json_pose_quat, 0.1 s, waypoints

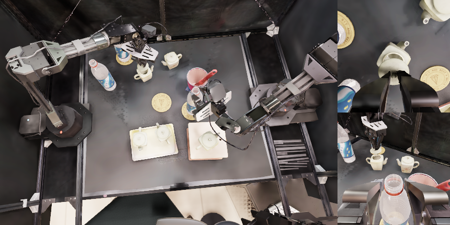R 23 -92 227, 81 46 -36, 49 -87 1, 33. L 221 110 126, 0 0 -100, -51 -86 0, 8. Camera -273 28 933, 30 -2 -95, -10 -100 -1
{"right": {"position": [0.023, -0.092, 0.227], "rotation": [0.141, -0.798, -0.211, -0.546], "gripper": 0.033}, "left": {"position": [0.221, 0.110, 0.126], "rotation": [0.001, 0.965, -0.263, 0.002], "gripper": 0.008}}

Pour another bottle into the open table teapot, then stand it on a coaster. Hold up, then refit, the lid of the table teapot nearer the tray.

{"right": {"position": [0.024, -0.093, 0.217], "rotation": [0.141, -0.798, -0.213, -0.546], "gripper": 0.000}, "left": {"position": [0.222, 0.110, 0.126], "rotation": [0.001, 0.966, -0.259, 0.001], "gripper": 0.000}}
